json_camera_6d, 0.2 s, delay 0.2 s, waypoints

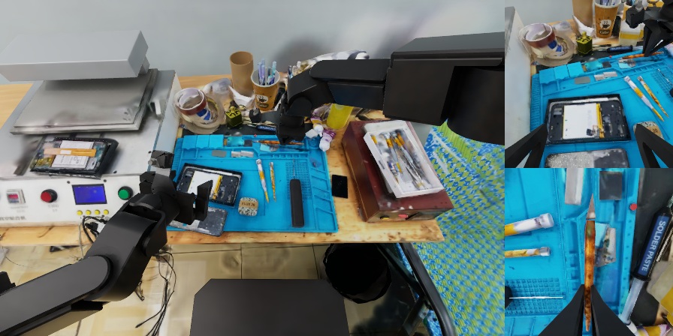R 88 -76 635, -10 50 86, 5 -86 51, 6. L -131 26 476, 26 -44 86, 96 23 -18, 85. Base. Camera 561, -4 -51 -86
{"right": {"position": [0.088, -0.076, 0.635], "rotation": [-0.994, -0.093, -0.061, 0.050, -0.861, 0.506], "gripper": 0.006}, "left": {"position": [-0.131, 0.026, 0.476], "rotation": [0.122, -0.869, -0.479, 0.957, 0.231, -0.176], "gripper": 0.085}, "base": [0.000, 0.000, 0.000]}

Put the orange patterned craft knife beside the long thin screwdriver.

{"right": {"position": [0.093, -0.088, 0.624], "rotation": [-0.953, -0.296, 0.061, 0.292, -0.853, 0.432], "gripper": 0.000}, "left": {"position": [-0.131, 0.026, 0.476], "rotation": [0.131, -0.871, -0.474, 0.956, 0.237, -0.172], "gripper": 0.086}, "base": [0.000, 0.000, 0.001]}
